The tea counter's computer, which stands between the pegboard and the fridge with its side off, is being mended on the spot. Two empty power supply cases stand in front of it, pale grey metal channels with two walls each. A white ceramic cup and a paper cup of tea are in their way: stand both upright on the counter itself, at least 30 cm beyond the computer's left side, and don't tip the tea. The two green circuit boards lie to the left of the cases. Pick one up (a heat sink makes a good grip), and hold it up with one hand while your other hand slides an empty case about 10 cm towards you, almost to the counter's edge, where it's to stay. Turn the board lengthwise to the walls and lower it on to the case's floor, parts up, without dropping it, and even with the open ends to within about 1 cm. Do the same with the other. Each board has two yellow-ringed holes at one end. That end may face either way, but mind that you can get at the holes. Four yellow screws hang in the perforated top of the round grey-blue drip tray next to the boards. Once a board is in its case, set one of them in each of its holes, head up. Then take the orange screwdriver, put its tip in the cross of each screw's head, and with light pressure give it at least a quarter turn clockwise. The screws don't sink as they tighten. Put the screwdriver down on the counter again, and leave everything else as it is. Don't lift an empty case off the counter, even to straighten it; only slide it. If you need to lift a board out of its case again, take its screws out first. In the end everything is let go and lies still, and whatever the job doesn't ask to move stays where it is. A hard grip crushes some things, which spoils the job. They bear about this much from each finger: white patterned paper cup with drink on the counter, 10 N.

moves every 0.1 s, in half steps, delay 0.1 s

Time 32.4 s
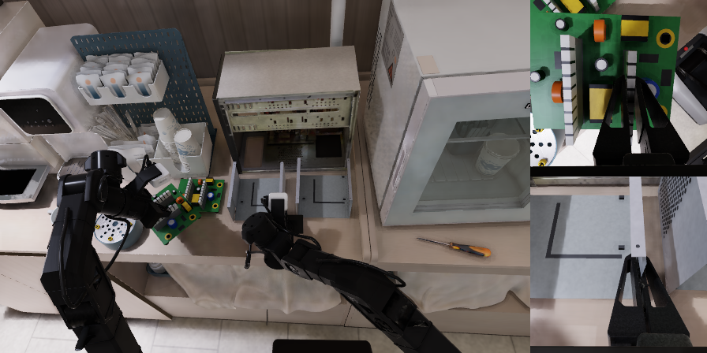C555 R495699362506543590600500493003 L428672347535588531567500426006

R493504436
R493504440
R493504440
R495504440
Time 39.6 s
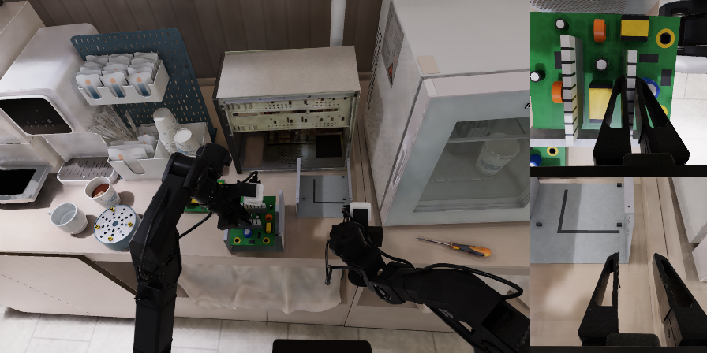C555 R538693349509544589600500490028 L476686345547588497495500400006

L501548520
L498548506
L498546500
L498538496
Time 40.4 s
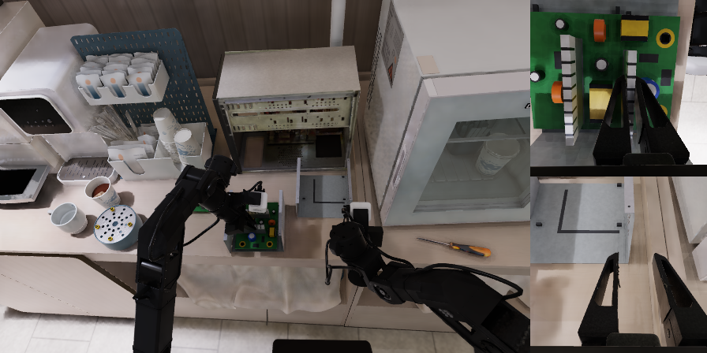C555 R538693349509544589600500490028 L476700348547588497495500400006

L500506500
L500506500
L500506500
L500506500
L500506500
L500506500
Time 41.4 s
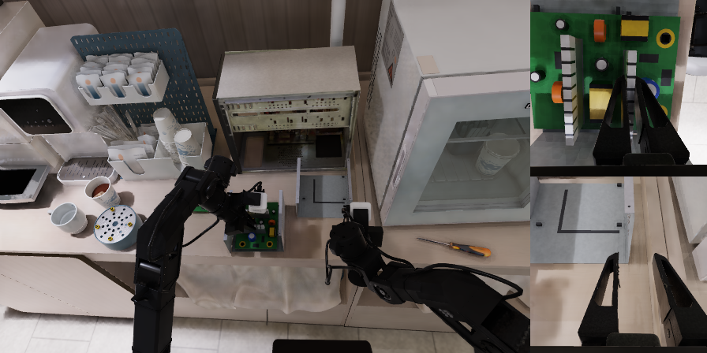C555 R538693349509544589600500490028 L476700348547588498495501400006

L500508496
L498508496
L498508498498502502515
L498508498496502502515
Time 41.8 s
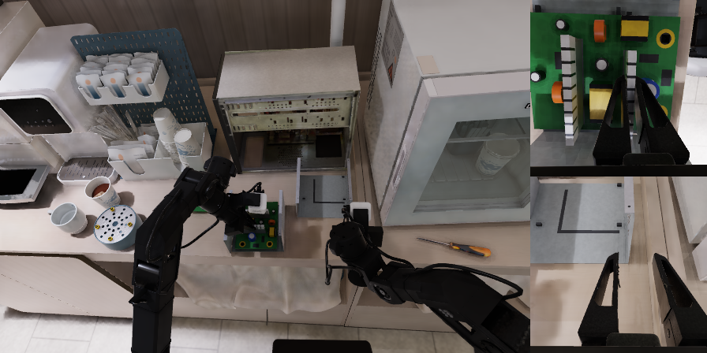C555 R538693349509544589600500490028 L476700348548588499495502400007

L498506496496500502511
L498502496
hold
hold
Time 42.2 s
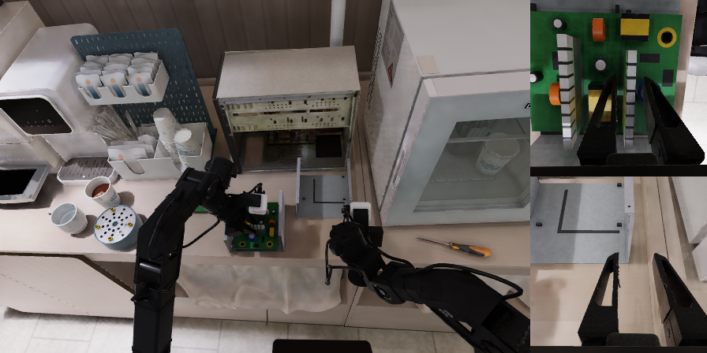C555 R538693349509544589600500490028 L476701348547588498494501400019

L498480498
L498460498
L492430508502496498500
L485412513504492498500
L475432523506478498500
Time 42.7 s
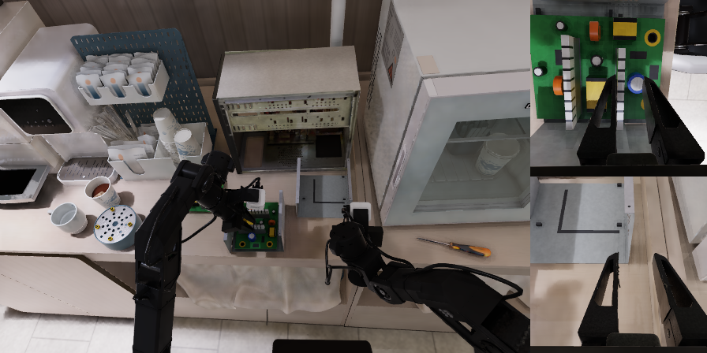C555 R538693349509544589600500490028 L475692346547588497495499400019

L471460529506468496500
L463482530504460496500
L458488532504454496500
L459490528504458498500
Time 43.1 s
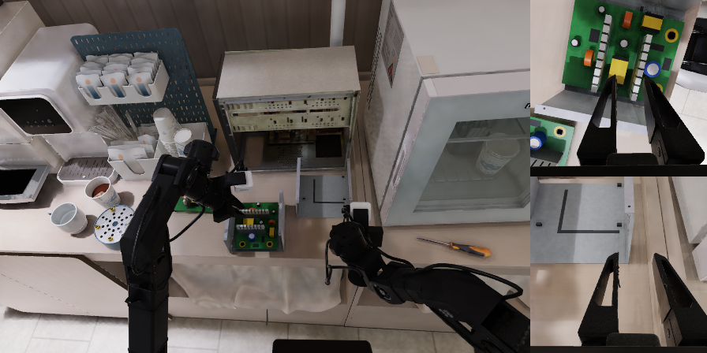C555 R538693349509544589600500490028 L469684354549586513523502403019

L465494522504464498500
L461498528504456496505
L452498534506448496505
L454498532506452498500
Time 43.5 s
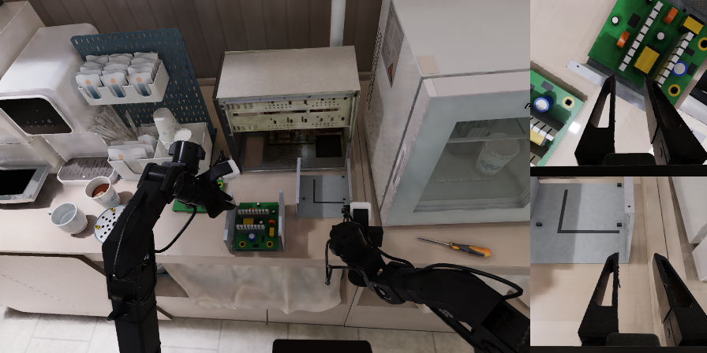C555 R538693349509544589600500490028 L463684359545585528548503413023

L461500526504460498500
L463502526504458496500
L456502532504452496500
L456502532504452496500
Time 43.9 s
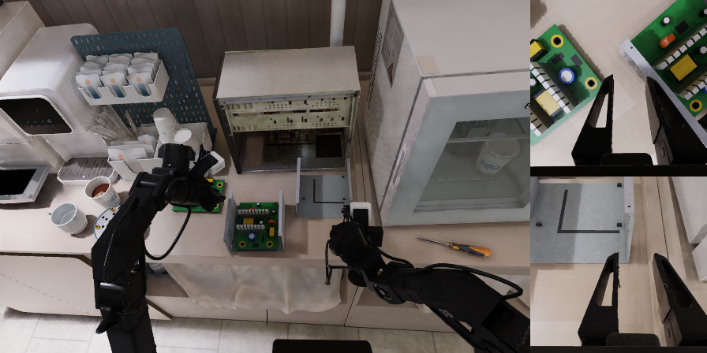C555 R538693349509544589600500490028 L455684365536583543574503433024

L457502530506456496500
L461506528506458498500
L461506526504458498500
L457514530504454496500
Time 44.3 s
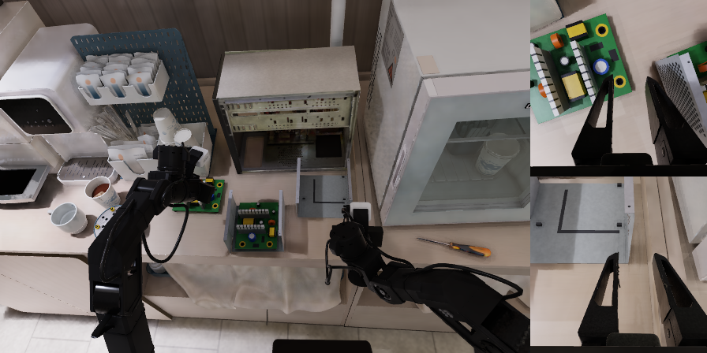C555 R538693349509544589600500490028 L447685371522581555592502460024

L452522536504448494500
L466532534502462496500
L483540529500482500500
L493528516500494500500
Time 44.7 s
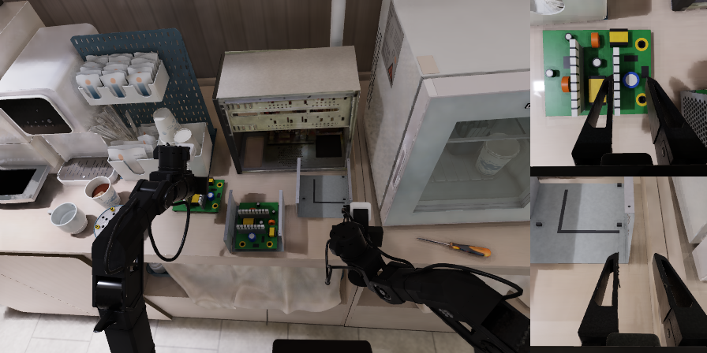C555 R538693349509544589600500490028 L440688378508578562599500487024

L496512504
L498502500
hold
hold
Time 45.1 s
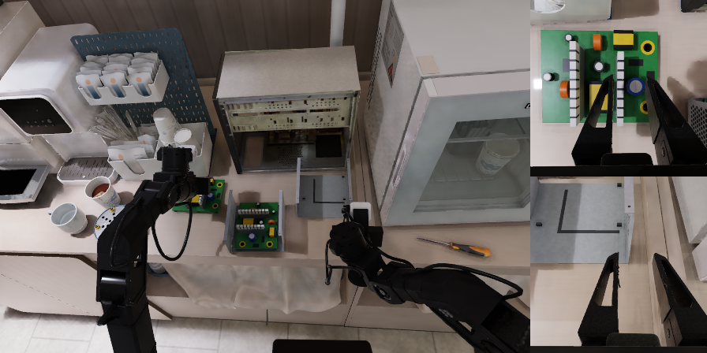C555 R538693349509544589600500490028 L439691379507579561599500489024

L494512508
L493526516500498500500
L493538516
L497548512
L498540508
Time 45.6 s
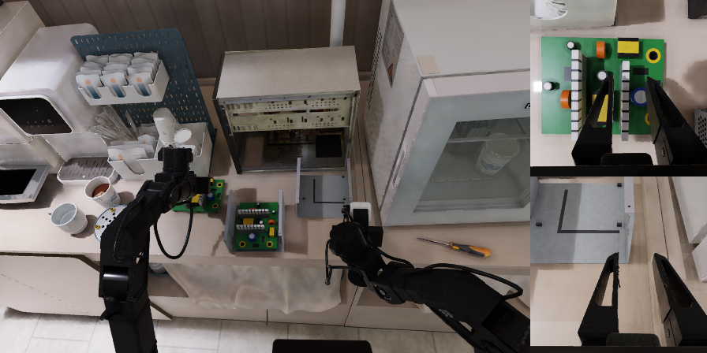C555 R538693349509544589600500490028 L438694382507578562599500489024

L498534504
L498520502
L498512500
L498504500500498500476
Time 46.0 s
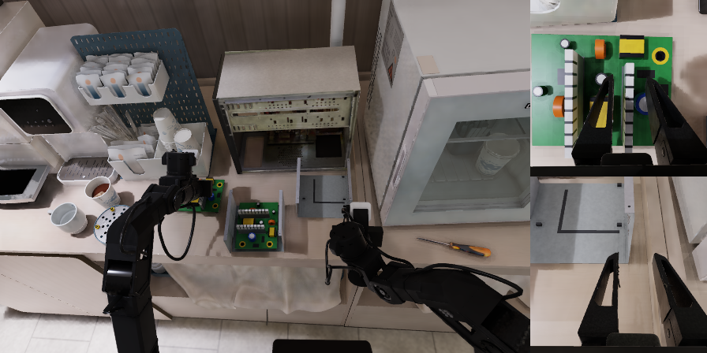C555 R538693349509544589600500490028 L438699383507578562599500490024

L500502500500498500476
L500502498498500500488
L500502498498500500495
L500504498498500500495
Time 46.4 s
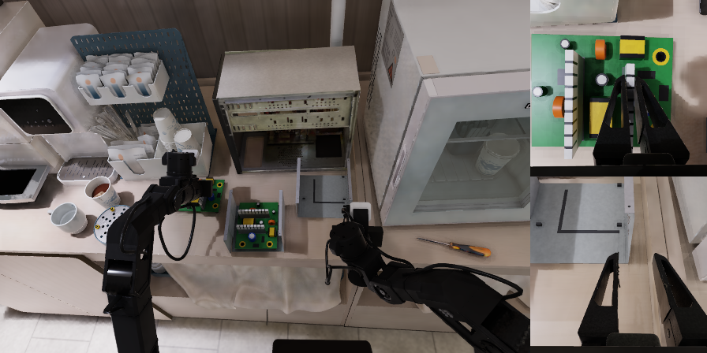C555 R538693349509544589600500490028 L438699383506578562600500490006

L500504498498500502495
hold
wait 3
R501508512 L498482494
R501516524 L497462486
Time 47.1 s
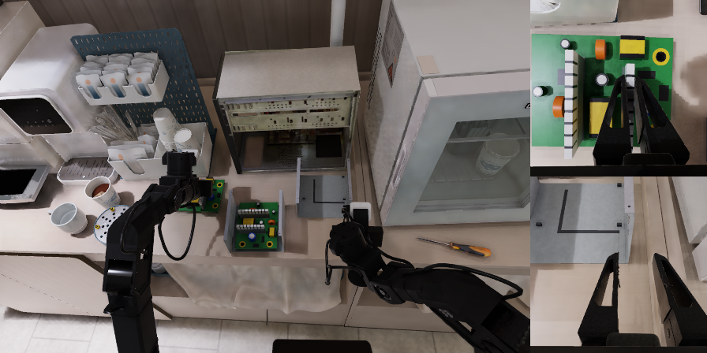C555 R538693350509544589600500490028 L438699383506579562600500490006

R502520534 L497446470
R504520538 L498432462504504498495
R504516538 L498424460510510498495
R504516534 L494424456512514497495
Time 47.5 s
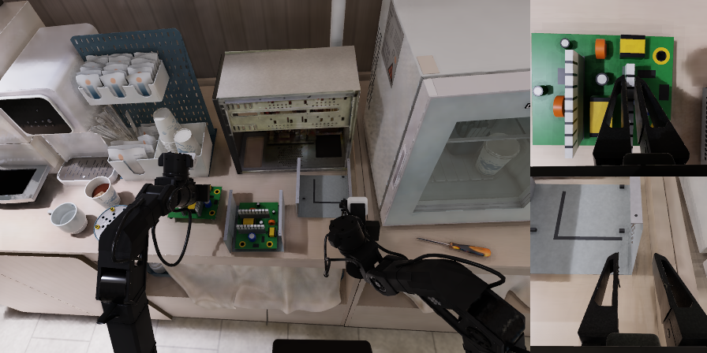C555 R538697355508545589600499491028 L437695375506582557599500489006

R504514532 L491430448510524498495
R503512530 L491432442510532498495
R503506518502498500485 L489430444510536498495
R502500508502500500485 L489432446510538498495
